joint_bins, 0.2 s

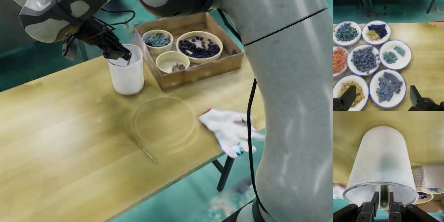R joints 3 48 20 -76 -47 87 -36, 629 -278 137, -22 -65 -73, 94 -34 1, 20. L joints 4 -65 6 -162 1 125 8, 348 361 404, 48 -1 -87, -1 -100 1, 88. Camera -43 -1 702, 54 -35 -76, -54 -84 1

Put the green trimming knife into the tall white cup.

128 128 128 128 128 128 128 88 128 128 128 128 128 128 128 255
